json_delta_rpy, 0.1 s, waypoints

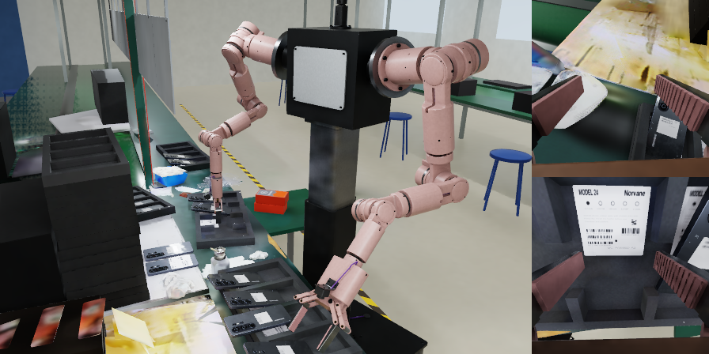R 175 -455 30, 0 -1 -100, -51 -86 1, 80. L 570 447 192, 74 1 -68, -1 -100 -2, 81. Base. Camera 1145 1008 849, -60 -72 -34, -77 64 0

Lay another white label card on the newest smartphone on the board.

{"right": {"position": {"x": -0.2, "y": 1.5, "z": -11.1}, "rotation": {"roll": 0.2, "pitch": -0.3, "yaw": 0.3}, "grip": 1.00}, "left": {"position": {"x": 0.2, "y": -0.6, "z": 0.2}, "rotation": {"roll": 0.0, "pitch": 0.0, "yaw": 0.1}}}
